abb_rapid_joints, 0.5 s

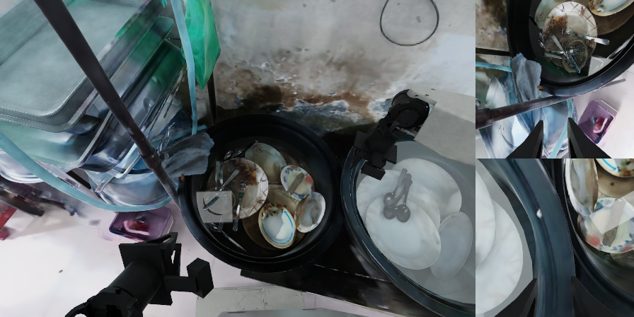R joints -58 -68 79 107 10 23 78, 460 -292 924, -17 12 -98, 49 87 2, 29. L joints -47 20 2 -163 -66 19 67, 251 174 1054, 66 -25 -71, -75 -11 -66, 21. Torso joints -258. Base. Head -3 60. Camera 166 58 1511, 49 -2 -87, -3 -100 0
T_ROB_R: MoveAbsJ [-58.0,-67.5,78.5,107.2,10.0,22.6,78.3], vmax, fine, tool0;
T_ROB_R: g_MoveTo 29.1;
T_ROB_L: MoveAbsJ [-47.2,19.6,2.2,-162.6,-65.6,19.2,66.8], vmax, fine, tool0;
T_ROB_L: g_MoveTo 21.1;
Set_torso [-258.2];
Set_base [0.0,0.0,0.0];
Set_head [-2.9,60.1];

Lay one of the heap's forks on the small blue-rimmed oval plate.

T_ROB_R: MoveAbsJ [-58.0,-61.2,79.4,107.7,11.5,20.4,78.9], vmax, fine, tool0;
T_ROB_R: g_MoveTo 15.9;
T_ROB_L: g_MoveTo 21.7;
Set_base [0.0,0.0,0.1];
